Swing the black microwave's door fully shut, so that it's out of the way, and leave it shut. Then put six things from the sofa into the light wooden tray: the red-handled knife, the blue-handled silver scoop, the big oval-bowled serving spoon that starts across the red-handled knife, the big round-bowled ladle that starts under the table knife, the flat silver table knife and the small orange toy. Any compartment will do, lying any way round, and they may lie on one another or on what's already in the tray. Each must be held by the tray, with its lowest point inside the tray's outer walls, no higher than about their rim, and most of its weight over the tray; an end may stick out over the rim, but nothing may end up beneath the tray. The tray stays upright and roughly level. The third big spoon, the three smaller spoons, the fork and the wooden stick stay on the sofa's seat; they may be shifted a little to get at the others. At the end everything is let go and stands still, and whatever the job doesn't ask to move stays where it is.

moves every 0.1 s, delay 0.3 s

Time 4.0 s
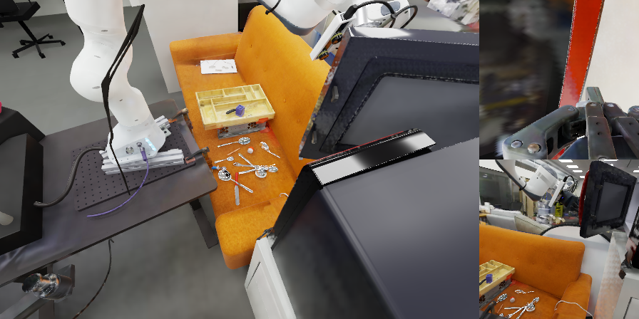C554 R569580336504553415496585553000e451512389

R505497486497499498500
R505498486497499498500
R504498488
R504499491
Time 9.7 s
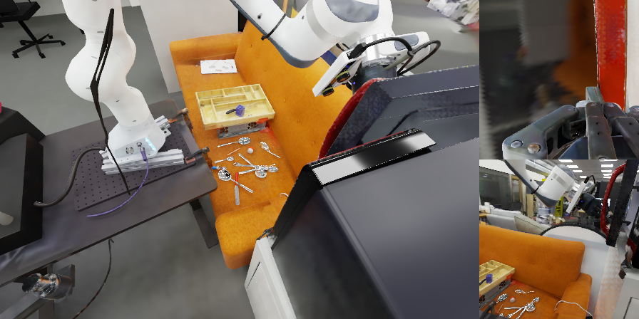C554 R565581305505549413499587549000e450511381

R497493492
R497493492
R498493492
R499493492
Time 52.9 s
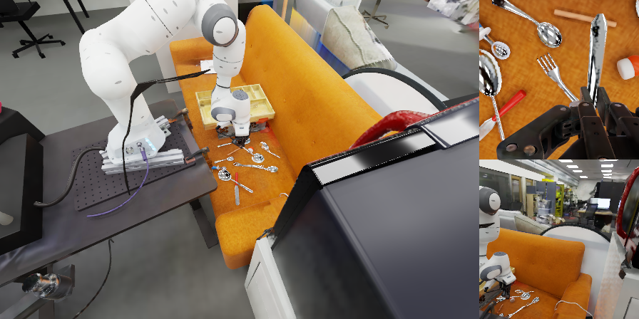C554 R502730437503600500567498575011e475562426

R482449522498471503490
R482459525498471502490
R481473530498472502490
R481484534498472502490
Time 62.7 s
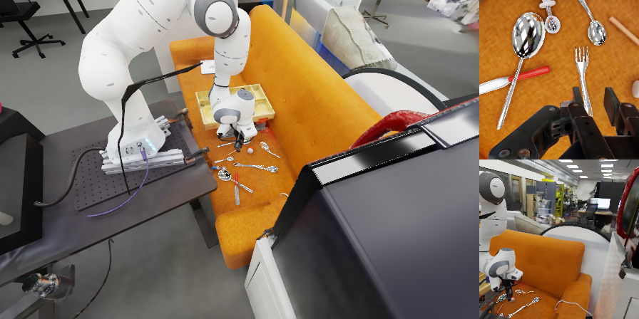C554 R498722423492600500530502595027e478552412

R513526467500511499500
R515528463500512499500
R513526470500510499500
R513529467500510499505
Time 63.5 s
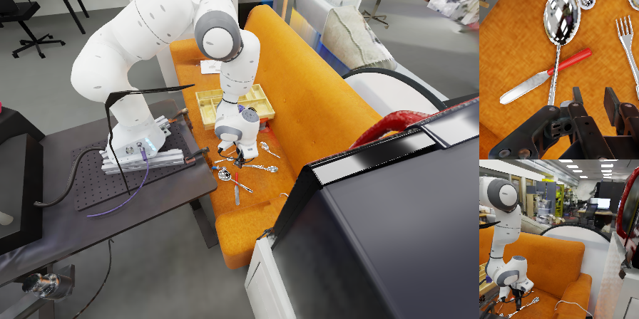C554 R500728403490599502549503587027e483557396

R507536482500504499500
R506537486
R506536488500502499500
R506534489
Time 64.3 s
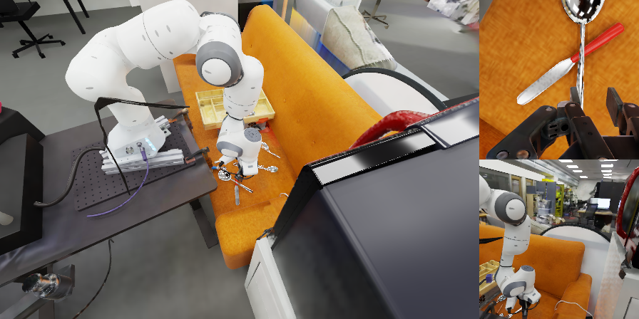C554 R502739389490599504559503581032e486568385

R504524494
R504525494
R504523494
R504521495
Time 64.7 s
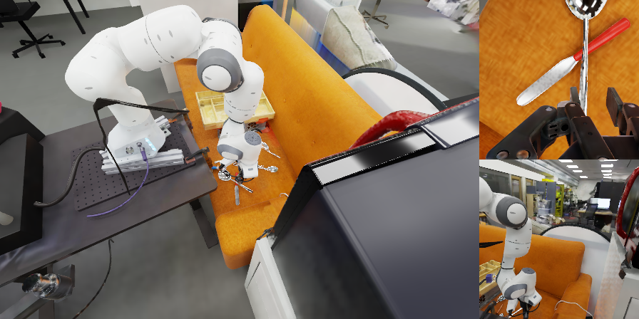C554 R502742388490599504560503580032e486571384

R503518495
R503516496
R503515496
R503514496
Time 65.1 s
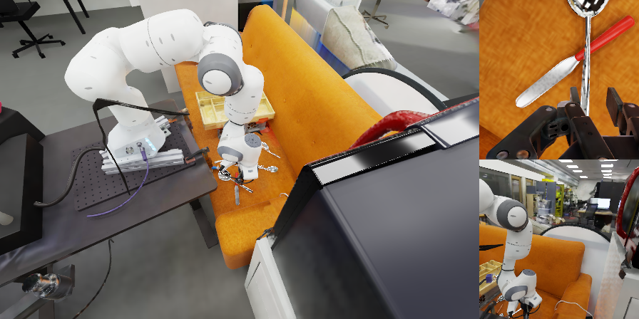C554 R503744387489599504560503580032e487574383

R503513496
R502511496
R502506498
R501502499
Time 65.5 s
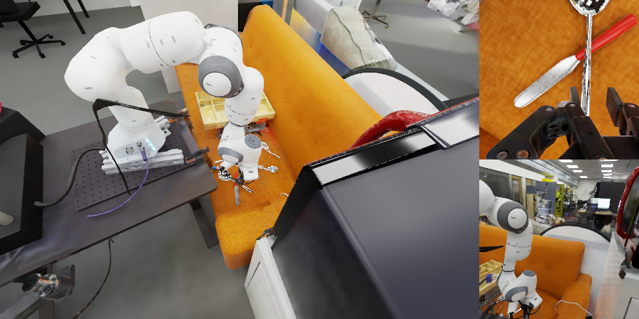C554 R503746387490599504559503581032e487575383

R501498500
R501496501
R500496501
R500496502
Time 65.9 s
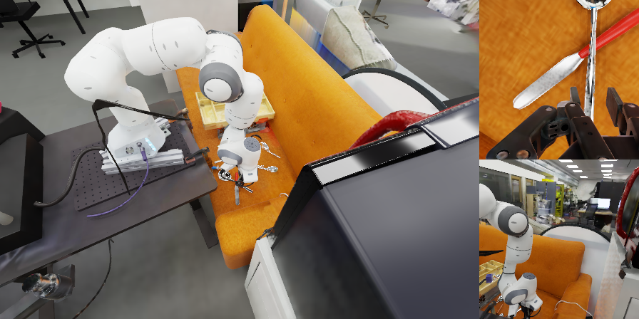C554 R503749386491600504559502581032e487579383

R499496502
R499496502
R499496501
R499496500
R499496500
R499496500
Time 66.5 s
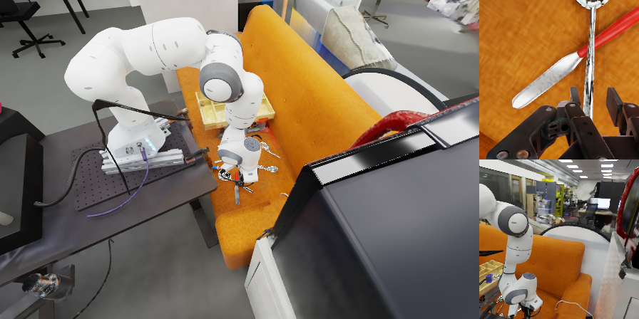C554 R503749386491600504559502581032e487579383

R499496500
R498497500
R497497500
R497498500
R498499500
hold
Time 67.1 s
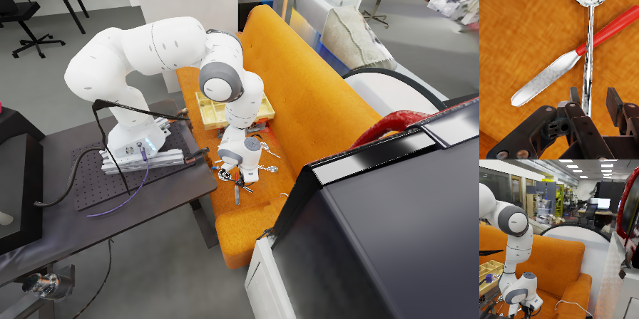C554 R504748386491600504559502581032e487578383

hold
hold
hold
R500508500
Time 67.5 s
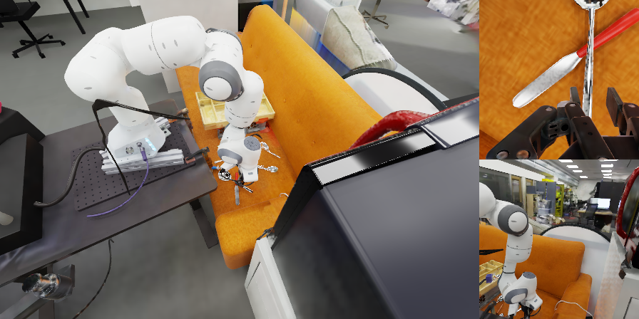C554 R503748386491600504559502581032e487578383

R501516500
R500524500
R499532501
R499534500
R499534500
R501529500
R503523499
R505519499499501499491
R506516499499501499491
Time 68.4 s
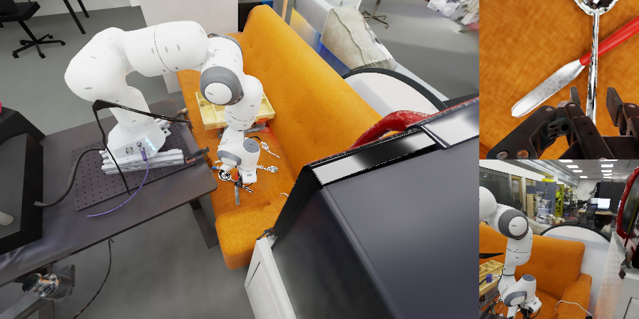C554 R501752387490599504559503581032e487581383

R505515499499500499469
R504515499499500499477
R503514498499500500478
R502511498499501500494
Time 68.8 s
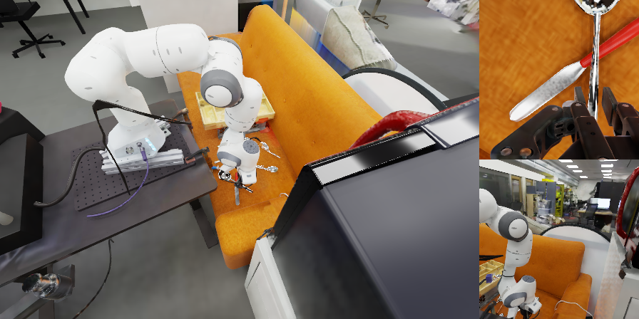C554 R502754387490599504559503580022e487584384

R502507498
R500504498
R499503498
R497502499
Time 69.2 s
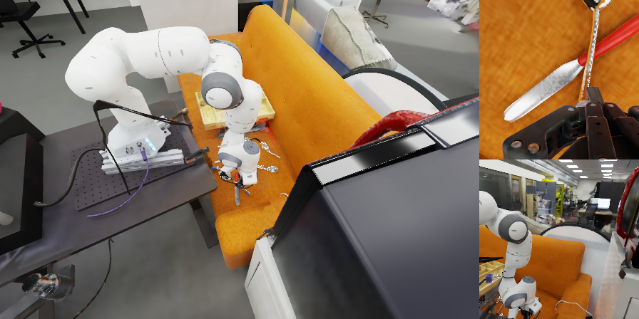C554 R503756387491600503559503581000e487586384

R497501499
R497501500
R498500500
R498497500
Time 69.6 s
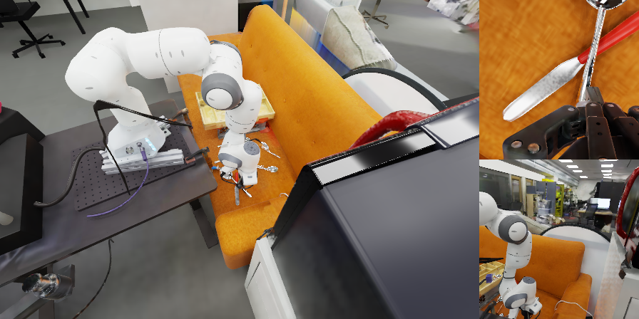C554 R503757387491600503559503581000e487586385

R498493500
R499483501
R500473502
R502457506
R503442510
R502431513
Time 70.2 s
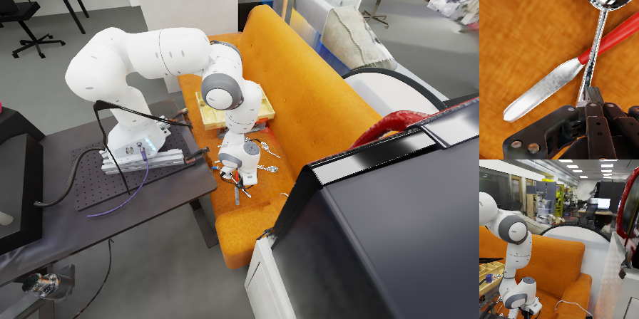C554 R503757387491600503559503580000e487586385

R499425516
R495433514
R492444511
R489460506
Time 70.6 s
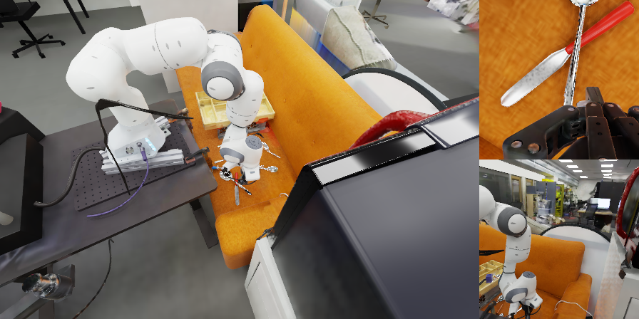C554 R507748389492600503559503580000e487578387

R488473502
R489481499
R491485499
R493485499
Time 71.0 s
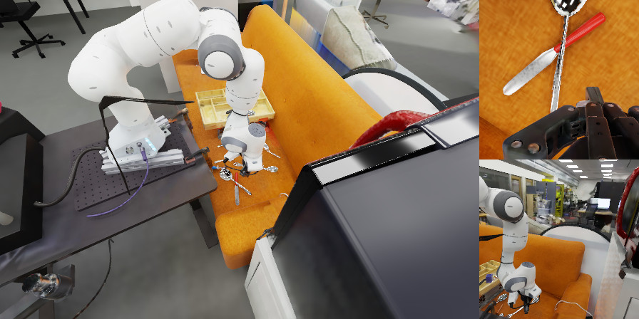C554 R508736393491600503559503581000e486566390

R495485499
R496487499
R498491499
R498496500
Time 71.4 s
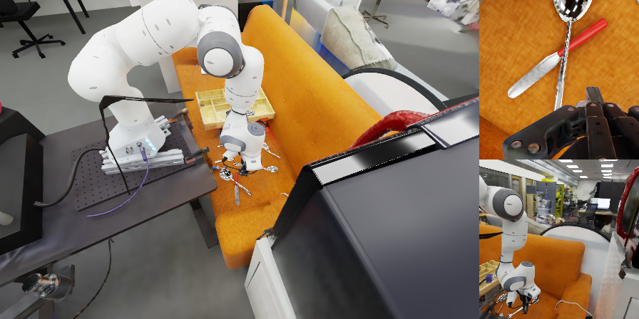C554 R506735392491600503559504580000e485564390

hold
R500503500
R501504500
R502504500
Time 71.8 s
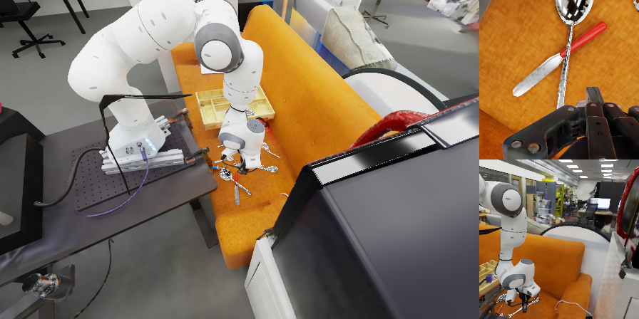C554 R505731392490599503560504580000e485561390

R502504500
R502504501
R502504501
R502504501
R502504502
R502504502
R502504501
R502504501
R501504501
R501503501
R500502501
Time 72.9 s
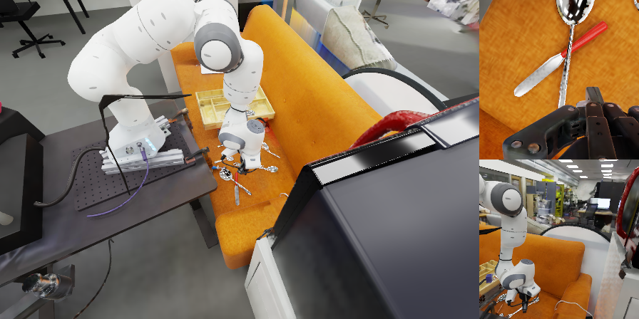C554 R505731392490599503560504580000e485561390

hold
hold
hold
hold
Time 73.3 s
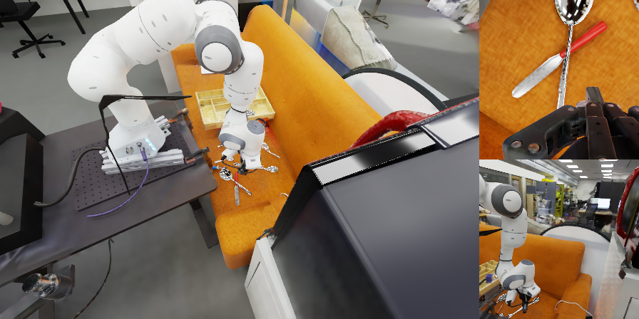C554 R505732392490599503560504580000e485562390

R500504497500500500514
R500510494500501500500
R500522488500503499513
R500532483500505499500
R500540480500506499509
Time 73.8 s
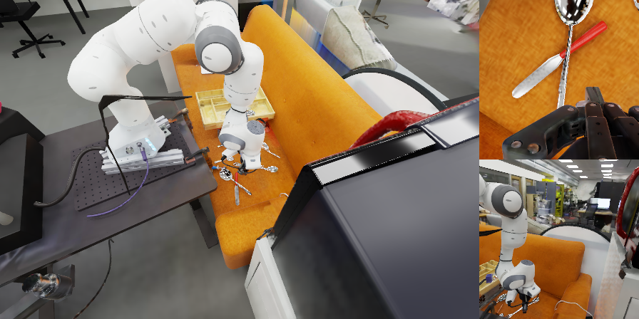C554 R505732392490599503560504580001e485562389

R501544479500507499509
R503534485500505498509
R504527490500503497505
R505521493500502497505
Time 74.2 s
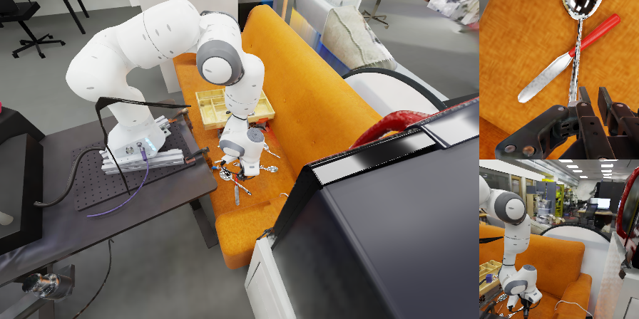C554 R504740387489599504564504576019e486569385

R504521496
R503521498
R503518500
R502517500
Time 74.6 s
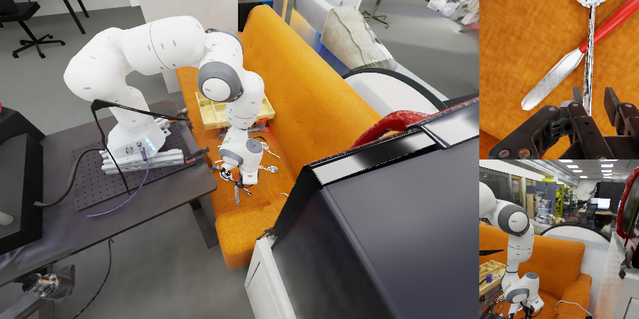C554 R504748384489599505568504573028e487578381

R502516500
R503514500
R503513500
R502511500
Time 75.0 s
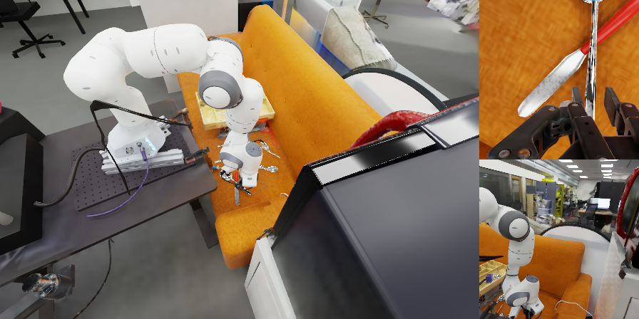C554 R503753384489599505569504573028e487583381

R501510499
R501508499
R501507499
R502505499499499498495
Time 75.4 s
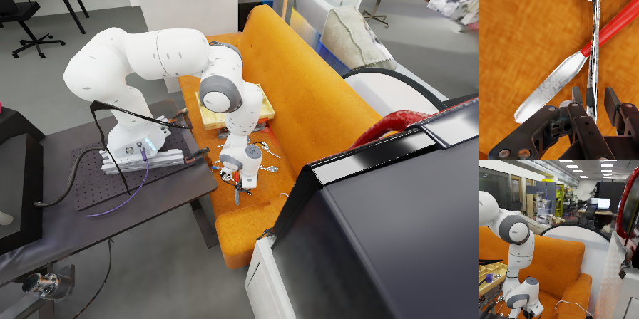C554 R503756384489599505569504573028e486586381

R502504499499499498495
R502504499499499498495
R501503499
R501503499
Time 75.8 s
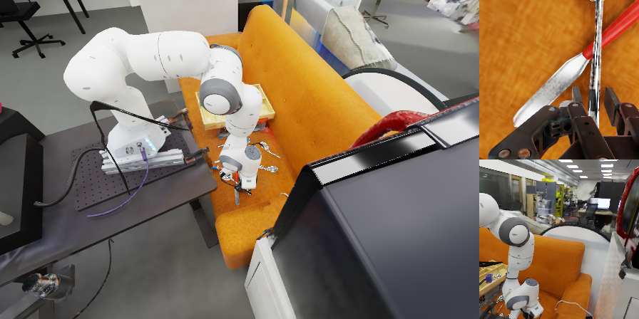C554 R503758384489599505569504573025e486588381

R502502499
R502501499
R502501499
R502501499
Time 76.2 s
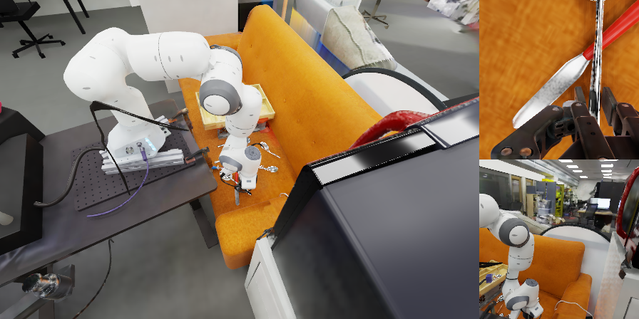C554 R503759384489599505569504573023e486588381

hold
hold
hold
hold
hold
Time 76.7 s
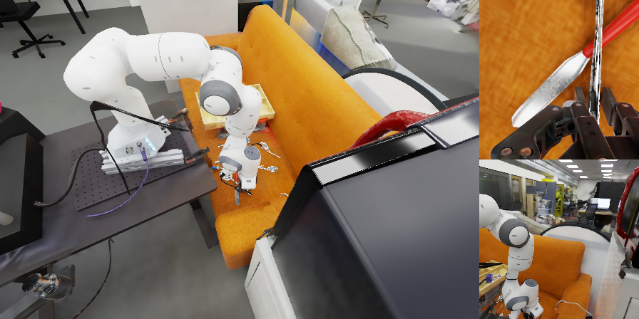C554 R503759384491599505568503573023e486589381

hold
R500499500500500500477
R500499500500500500477
R500500500500500500478
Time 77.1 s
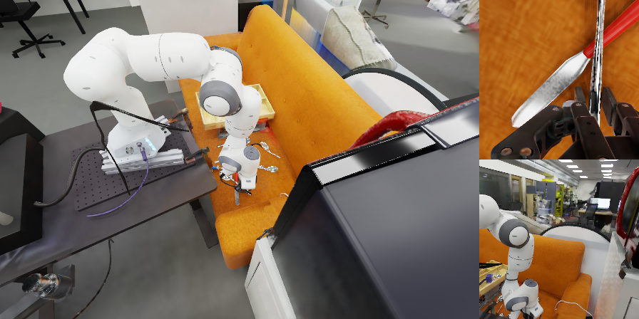C554 R503759384491599505568503573023e486589381

R500500500500500500488
R500500500500500500488
R500500500500500500488
hold
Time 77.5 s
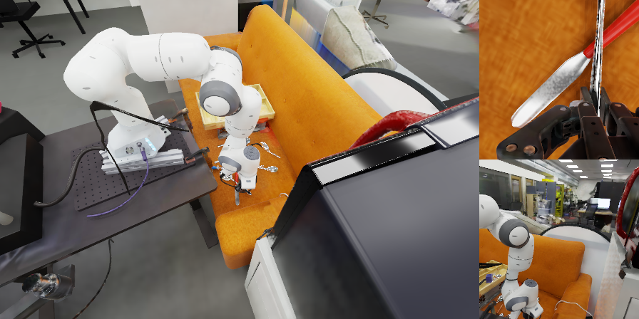C554 R503759384491599505568503573012e486589381

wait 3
R500496500
R501493500
R501483501
R502473501
R503457505
R502443509
R500433513
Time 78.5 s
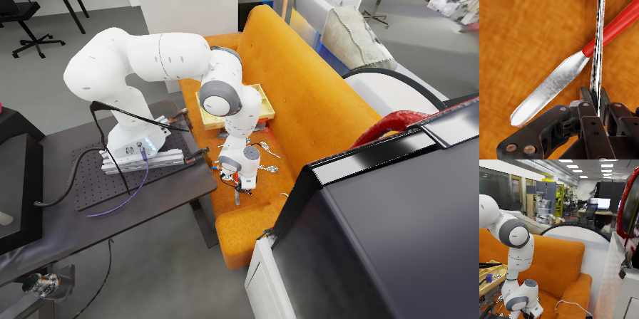C554 R504759384492600504568502573011e486588381

R497429516
R493438513500502503490
R489449510499503504490
R486465505499503505490
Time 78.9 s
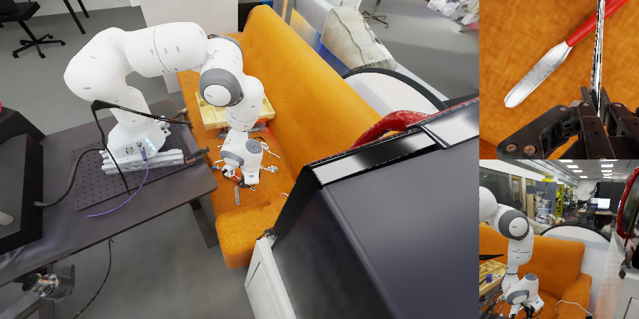C554 R508749386494600505567500575011e487580382

R486477501499504505490
R487485498499504504490
R488488496499504504490
R489488496499504504490
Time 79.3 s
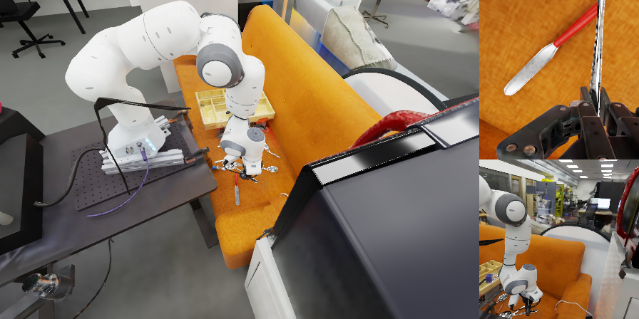C554 R509738390494600505565500576011e486568385

R491488496499504504490
R493488497499503503490
R496489498
R498492500
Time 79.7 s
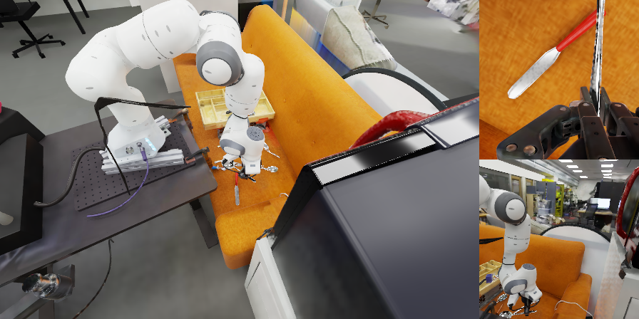C554 R507737390493600505566501575011e486567386

R498497500
hold
R500503500
R501504499
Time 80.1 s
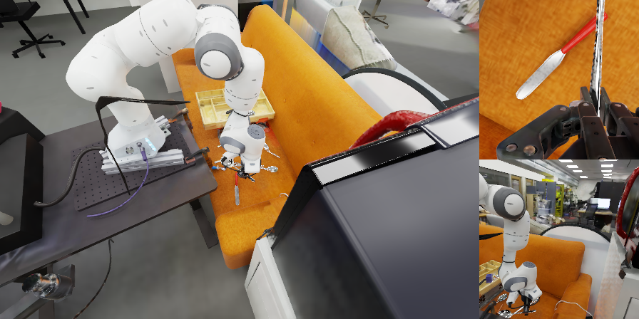C554 R506734389491600504568503573011e485564386

R501504500
R502504500
R502504500
R502504500
R502504500
R502504500
R502504500
R502504500
R502504500
R502503500
R501503500
hold
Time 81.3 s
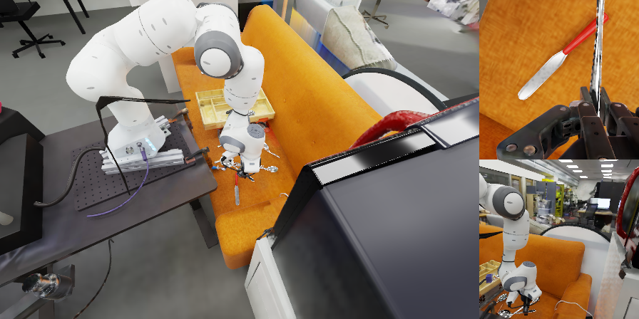C554 R506733389490599504568504573011e485563387

hold
hold
hold
hold
